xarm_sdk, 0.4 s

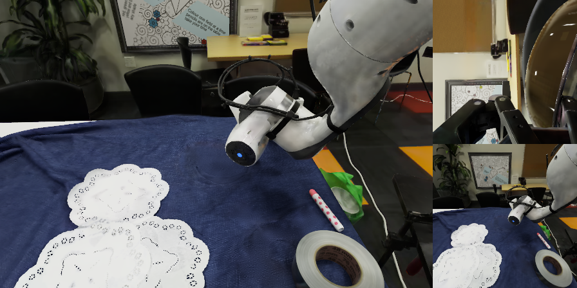R 567 -392 154, -7 -100 -5, 3 5 -100, 41. Camera 502 354 479, 27 -78 -56, -95 -32 -2
arm.set_servo_cartesian([567.1, -391.9, 153.7, -92.9, 1.3, 176.1])
arm.set_gripper_position(394)

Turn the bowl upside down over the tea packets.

arm.set_servo_cartesian([558.5, -368.2, 121.7, -105.6, 0.1, 174.2])
arm.set_gripper_position(589)
